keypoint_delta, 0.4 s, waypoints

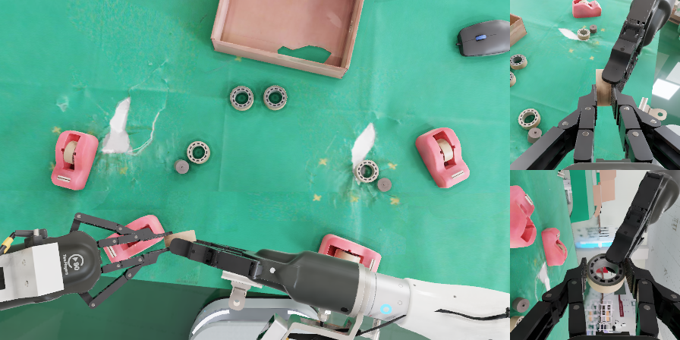R -106 537 -76, -97 6 23, -5 -100 8, 42. L -128 526 -70, 87 47 15, 21 -8 -97, 15. Camera 709, -1 100 5, 100 1 0

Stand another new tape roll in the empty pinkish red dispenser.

R500500499500492502501509500 L499501499498501513503499490
